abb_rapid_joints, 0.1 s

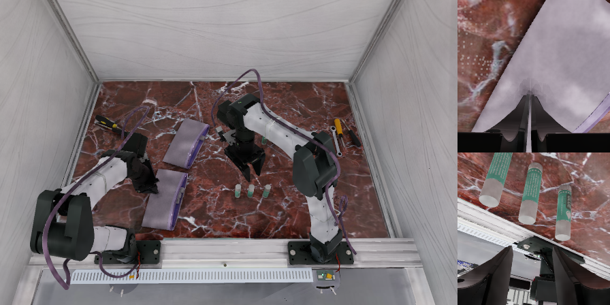R joints 40 117 104 -89 -7 1, 223 -86 126, -24 -4 -97, 61 -78 -12, 37. L joints -9 75 39 -40 5 -32, 206 243 37, 22 -12 -97, 36 -91 19, 0. Camera -174 -3 941, 50 -1 -86, 0 -100 1
T_ROB_R: MoveAbsJ [40.0,117.5,104.4,-89.0,-7.1,1.2], vmax, fine, tool0;
T_ROB_R: g_MoveTo 36.6;
T_ROB_L: MoveAbsJ [-9.5,75.1,38.9,-40.1,4.7,-32.0], vmax, fine, tool0;
T_ROB_L: g_MoveTo 0.0;

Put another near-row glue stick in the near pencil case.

T_ROB_R: MoveAbsJ [38.0,118.5,101.1,-91.8,-3.6,3.7], vmax, fine, tool0;
T_ROB_R: g_MoveTo 36.4;
T_ROB_L: MoveAbsJ [-9.0,76.0,36.2,-38.7,5.1,-32.0], vmax, fine, tool0;
